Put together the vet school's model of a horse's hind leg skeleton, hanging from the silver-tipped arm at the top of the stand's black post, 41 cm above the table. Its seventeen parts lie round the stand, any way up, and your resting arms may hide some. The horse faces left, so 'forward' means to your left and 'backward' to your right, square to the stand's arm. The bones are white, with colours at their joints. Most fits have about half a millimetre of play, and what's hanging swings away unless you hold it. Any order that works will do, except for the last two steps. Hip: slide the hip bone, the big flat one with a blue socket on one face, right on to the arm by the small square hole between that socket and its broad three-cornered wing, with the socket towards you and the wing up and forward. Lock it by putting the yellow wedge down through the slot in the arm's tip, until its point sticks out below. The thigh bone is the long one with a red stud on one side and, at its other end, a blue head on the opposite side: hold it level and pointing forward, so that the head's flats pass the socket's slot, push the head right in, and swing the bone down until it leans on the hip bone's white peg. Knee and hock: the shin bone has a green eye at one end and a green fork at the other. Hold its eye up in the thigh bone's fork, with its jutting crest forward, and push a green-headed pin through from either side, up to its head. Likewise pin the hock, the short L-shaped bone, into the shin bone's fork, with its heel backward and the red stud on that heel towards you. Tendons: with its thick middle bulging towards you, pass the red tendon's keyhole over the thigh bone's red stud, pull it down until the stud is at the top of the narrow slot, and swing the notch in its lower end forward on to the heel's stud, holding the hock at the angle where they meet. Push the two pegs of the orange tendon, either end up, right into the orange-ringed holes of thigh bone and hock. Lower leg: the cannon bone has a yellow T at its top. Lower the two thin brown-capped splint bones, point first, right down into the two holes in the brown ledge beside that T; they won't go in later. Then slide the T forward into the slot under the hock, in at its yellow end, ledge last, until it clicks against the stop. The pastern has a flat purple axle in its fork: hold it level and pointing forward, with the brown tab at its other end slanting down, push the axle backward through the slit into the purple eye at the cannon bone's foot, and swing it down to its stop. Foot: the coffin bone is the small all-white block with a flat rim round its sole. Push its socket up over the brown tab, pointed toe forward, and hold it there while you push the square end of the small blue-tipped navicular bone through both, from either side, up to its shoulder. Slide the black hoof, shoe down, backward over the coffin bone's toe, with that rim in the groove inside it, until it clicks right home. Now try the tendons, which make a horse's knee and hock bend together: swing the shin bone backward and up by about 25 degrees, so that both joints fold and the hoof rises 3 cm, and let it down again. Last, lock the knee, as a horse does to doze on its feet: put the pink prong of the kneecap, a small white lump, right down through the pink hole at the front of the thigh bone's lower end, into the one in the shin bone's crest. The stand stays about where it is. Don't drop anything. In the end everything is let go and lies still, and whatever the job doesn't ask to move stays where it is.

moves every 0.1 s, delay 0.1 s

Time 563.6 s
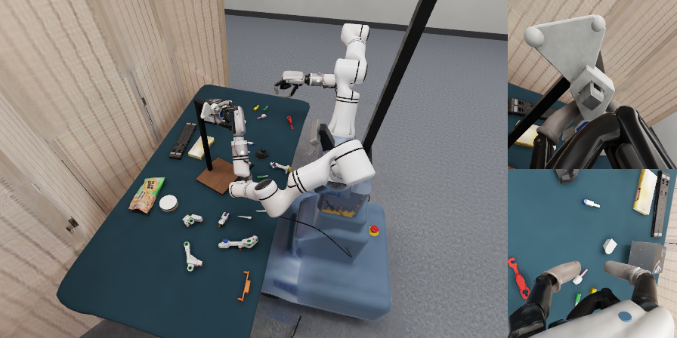C550 R531704541446582482416447512027e608634549 L464666463426513566542433561023e510675372

L496501503
L498501501
hold
hold
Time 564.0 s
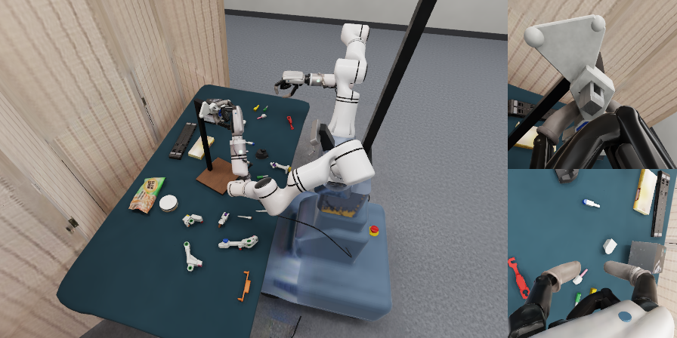C550 R531704541446582482416447512027e608634549 L463666464426513566542433561023e510675373

L499501500499500500517
L499501500499500500517
L500501500500500500514
hold
hold
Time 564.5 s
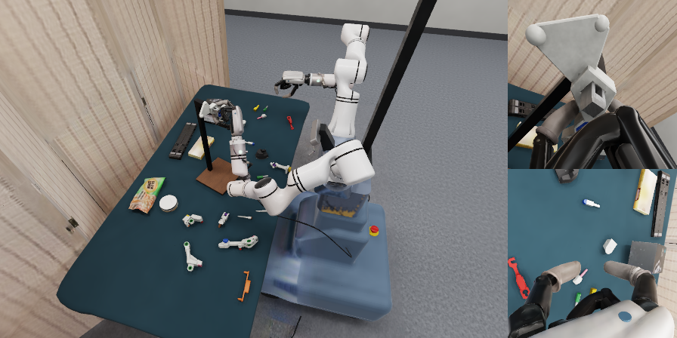C550 R531704541446582482416447512027e608634549 L463667464426514565542433562027e510675373

hold
hold
L505499496
L509498493
L510499490
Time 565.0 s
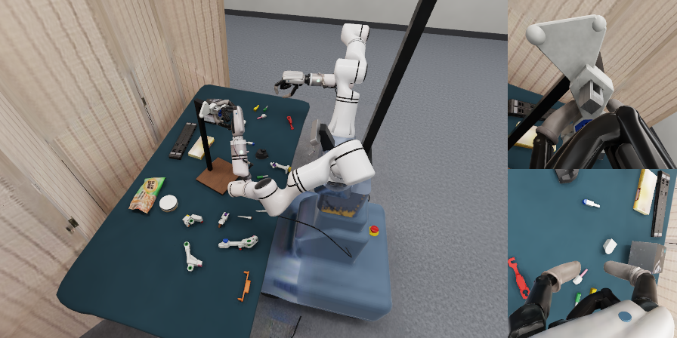C550 R531704541446582482416447512027e608634549 L464666463426513566542433561028e510674372

L509499491
L507500492
L506500494
L505500495
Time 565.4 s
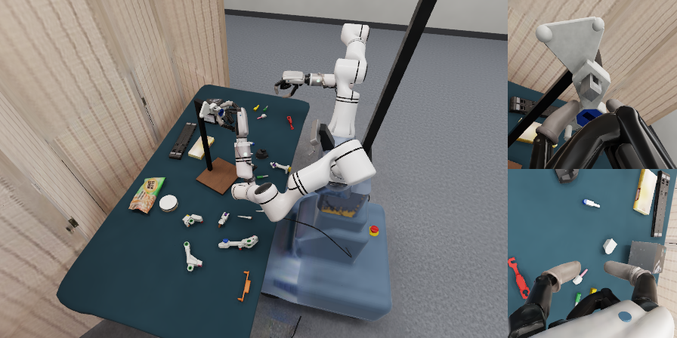C550 R531704541446582482416447512027e608634549 L468665460426513566542433561028e510673367

L505500495
L505500495
L505500495
L503501497
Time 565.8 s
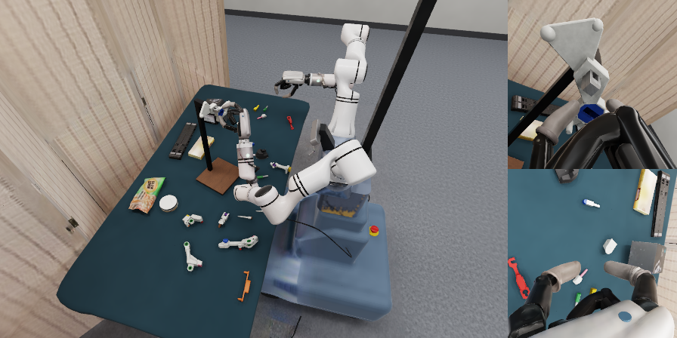C550 R531704541446582482416447512027e608634549 L469665458426513566542433561028e510673365

L501501498
hold
hold
hold
